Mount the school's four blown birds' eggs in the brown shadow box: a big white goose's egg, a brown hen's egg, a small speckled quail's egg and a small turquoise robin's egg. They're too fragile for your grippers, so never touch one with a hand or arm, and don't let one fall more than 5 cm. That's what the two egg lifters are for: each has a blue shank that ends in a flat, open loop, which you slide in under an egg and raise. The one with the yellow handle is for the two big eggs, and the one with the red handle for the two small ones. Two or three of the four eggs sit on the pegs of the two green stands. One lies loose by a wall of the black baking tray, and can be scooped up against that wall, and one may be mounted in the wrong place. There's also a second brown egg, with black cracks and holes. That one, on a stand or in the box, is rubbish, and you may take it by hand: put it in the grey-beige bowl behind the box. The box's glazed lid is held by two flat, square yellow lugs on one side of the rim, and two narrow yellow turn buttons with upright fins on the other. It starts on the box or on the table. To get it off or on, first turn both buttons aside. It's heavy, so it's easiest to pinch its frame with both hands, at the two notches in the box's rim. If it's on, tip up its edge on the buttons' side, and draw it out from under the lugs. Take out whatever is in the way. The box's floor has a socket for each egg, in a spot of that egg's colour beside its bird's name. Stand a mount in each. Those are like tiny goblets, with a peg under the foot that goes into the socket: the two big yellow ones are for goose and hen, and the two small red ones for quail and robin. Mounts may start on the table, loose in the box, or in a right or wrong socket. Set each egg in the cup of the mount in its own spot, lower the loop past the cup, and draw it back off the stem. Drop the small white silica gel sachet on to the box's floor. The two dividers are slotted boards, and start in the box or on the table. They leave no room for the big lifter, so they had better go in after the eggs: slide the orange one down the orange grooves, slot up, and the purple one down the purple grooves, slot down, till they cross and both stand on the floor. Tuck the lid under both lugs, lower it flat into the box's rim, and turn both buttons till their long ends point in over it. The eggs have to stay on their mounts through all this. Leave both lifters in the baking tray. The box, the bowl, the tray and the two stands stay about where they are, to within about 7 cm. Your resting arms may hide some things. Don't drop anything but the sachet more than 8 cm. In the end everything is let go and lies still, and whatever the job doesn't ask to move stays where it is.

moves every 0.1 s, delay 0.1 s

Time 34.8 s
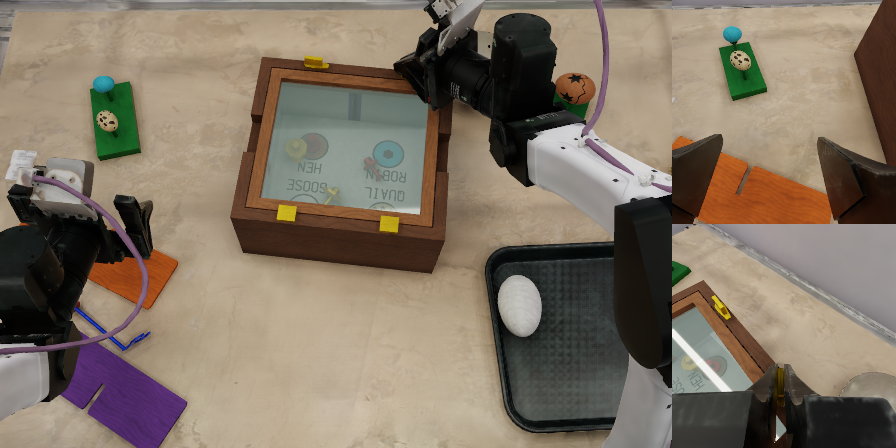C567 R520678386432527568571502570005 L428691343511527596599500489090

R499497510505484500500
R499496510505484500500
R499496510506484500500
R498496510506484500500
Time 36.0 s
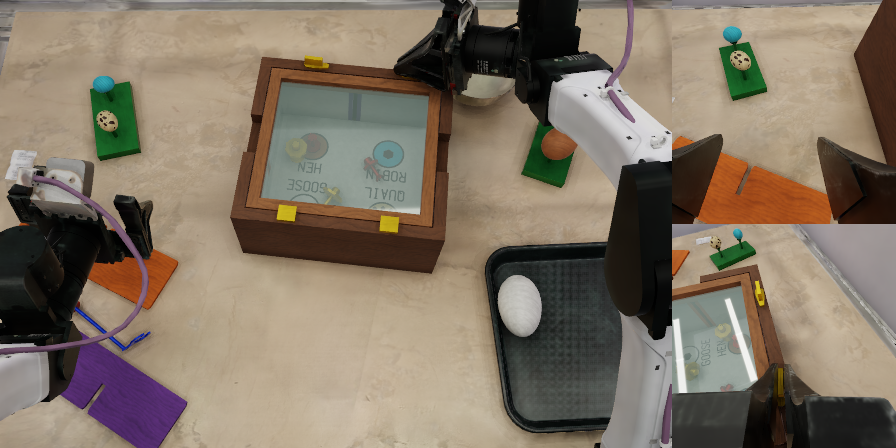C567 R519678385409527531534505594005 L428691342511527596599500489090

R497497508508489500500
R497497508509489500500
R497497508509490500500
R497498507508490501500
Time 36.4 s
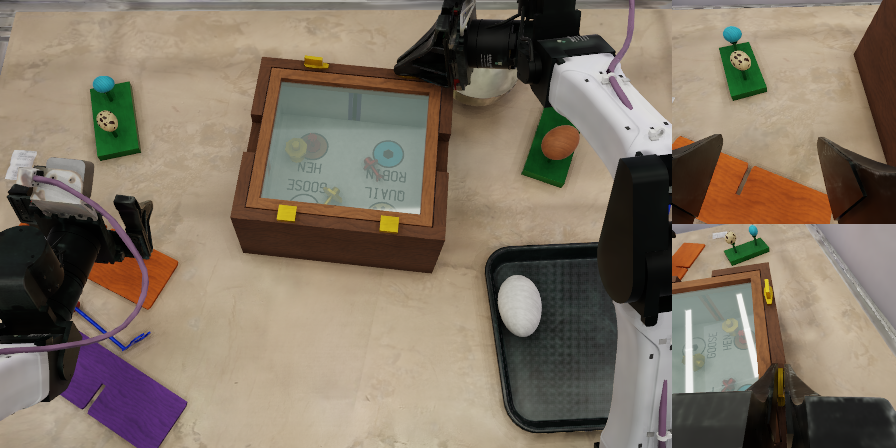C567 R519678384406527523525505597006 L428691342511527596599500489090

R497498507508491501500
R497498507508491501500
R497498507508492501500
R497498507508492501500
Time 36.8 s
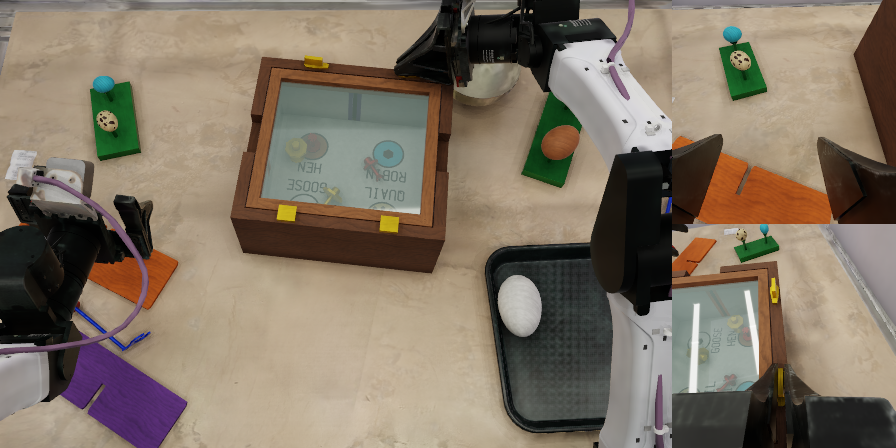C567 R519678384405527516518505598005 L428691342511527596599500489090

R497500505507493502500
R497501502506493502500
R497502501506495502500
R497502501505495502500
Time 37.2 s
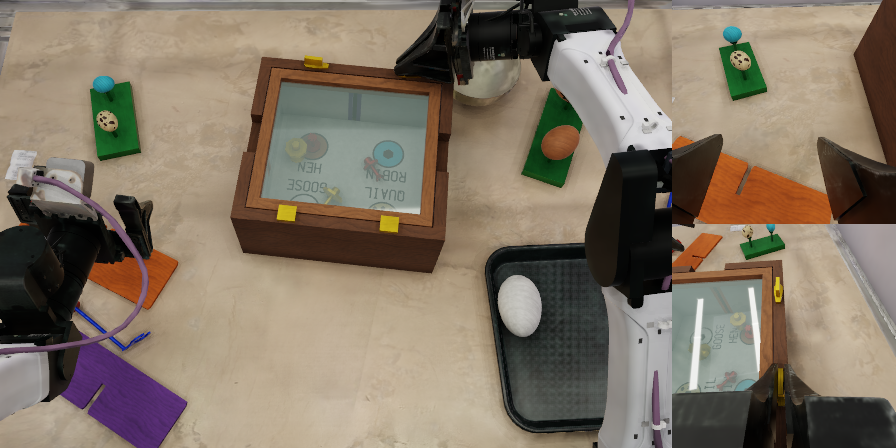C567 R519678384405528513514503599005 L428691342511527596599500489090

R497502502504496503500
R497502502503496503500
R497502502503497503500
R497502502503497503500
